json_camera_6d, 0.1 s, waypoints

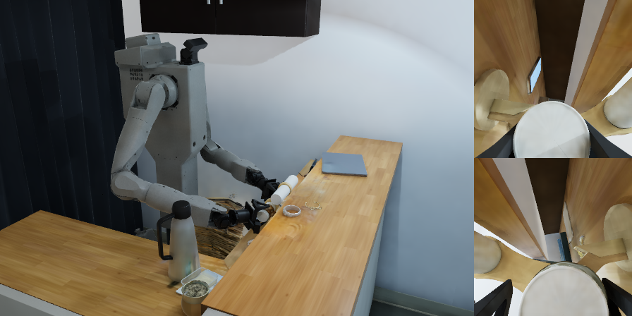R 122 240 1795, 90 -4 44, -16 90 41, 75. L 195 187 1951, 49 42 -76, 15 -90 -40, 49. Base. Head 0 40. Camera 960, 0 -94 -34
{"right": {"position": [0.122, 0.240, 1.795], "rotation": [0.409, 0.443, -0.798, -0.163, 0.896, 0.414], "gripper": 0.075}, "left": {"position": [0.195, 0.187, 1.951], "rotation": [0.861, -0.085, 0.502, 0.147, -0.903, -0.404], "gripper": 0.049}, "base": [0.000, 0.000, 0.000], "head": [0.000, 0.697]}

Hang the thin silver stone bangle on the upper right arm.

{"right": {"position": [0.110, 0.246, 1.772], "rotation": [0.410, 0.442, -0.798, -0.161, 0.896, 0.414], "gripper": 0.076}, "left": {"position": [0.195, 0.187, 1.951], "rotation": [0.862, -0.084, 0.500, 0.146, -0.903, -0.404], "gripper": 0.045}, "base": [0.000, 0.000, 0.000], "head": [0.000, 0.697]}
